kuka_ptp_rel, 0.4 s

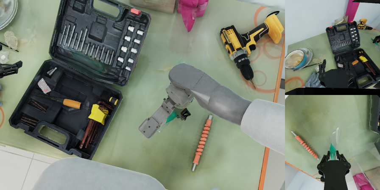R joints 78 22 -112 -86 -8 8 62, 373 -61 54, 0 0 -100, 49 87 0, 27. L joints 28 31 -45 -112 -14 37 -60, 364 425 213, 76 -34 -56, -40 -92 2, 72. Camera 112 -27 1075, 27 7 -96, 26 -96 0

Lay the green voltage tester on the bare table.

R: PTP_REL {A1 -0.48, A2 -4.67, A3 -5.58, A4 -1.97, A5 -7.56, A6 -9.98, A7 -4.62}
R: GRIP(0.0)
